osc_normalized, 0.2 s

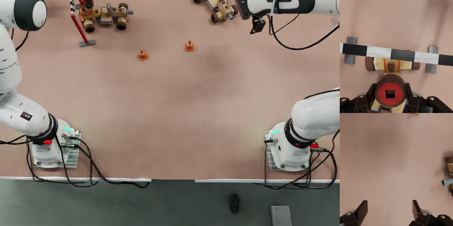R 466 -348 186, 0 0 -100, 97 24 0, 77. L 634 418 135, -3 15 -99, 94 34 2, 52. Camera -264 -1 1123, 31 1 -95, 1 -100 0

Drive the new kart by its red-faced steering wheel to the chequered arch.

[0.000, 0.000, 0.000, 0.000, 0.000, 0.000, -0.74, -0.022, 0.013, -0.008, 0.176, 0.051, -0.063, 0.75]
